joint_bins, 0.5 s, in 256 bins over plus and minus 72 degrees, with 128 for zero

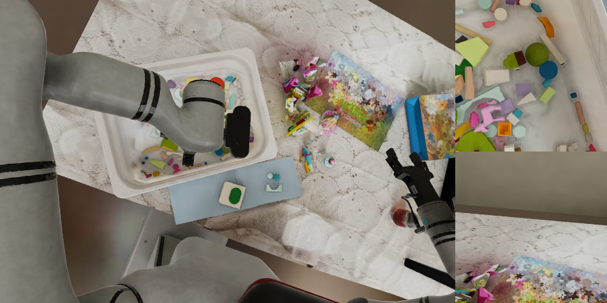R joints 9 112 -48 -115 -130 -88 150, 421 -329 217, 79 21 -58, 25 -97 -1, 64. L joints -71 -69 157 103 87 65 -180, 240 155 96, -10 -4 -99, -95 -29 11, 22. Camera 195 177 760, 12 -17 -98, 37 -91 20

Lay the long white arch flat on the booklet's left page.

128 128 128 128 128 128 128 255 141 112 129 119 147 125 127 83
